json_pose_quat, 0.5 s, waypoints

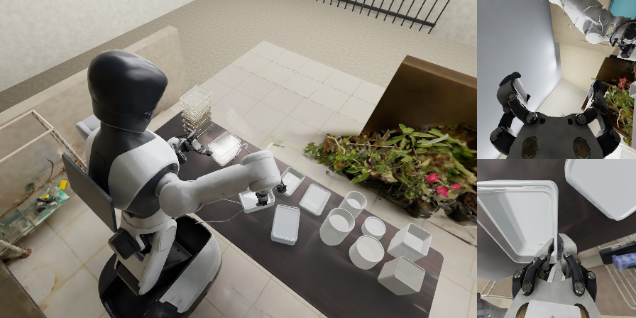R 330 -370 110, 0 0 -100, -55 -84 0, 6. L 314 -26 336, 14 -81 57, 10 -57 -82, 120. Camera -189 -639 1263, 46 37 -80, 62 -78 0
{"right": {"position": [0.330, -0.370, 0.110], "rotation": [0.001, 0.958, -0.286, -0.002], "gripper": 0.006}, "left": {"position": [0.314, -0.026, 0.336], "rotation": [0.078, -0.039, 0.460, -0.884], "gripper": 0.120}}

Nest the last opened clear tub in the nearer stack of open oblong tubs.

{"right": {"position": [0.331, -0.369, 0.098], "rotation": [-0.001, 0.958, -0.288, 0.000], "gripper": 0.000}}
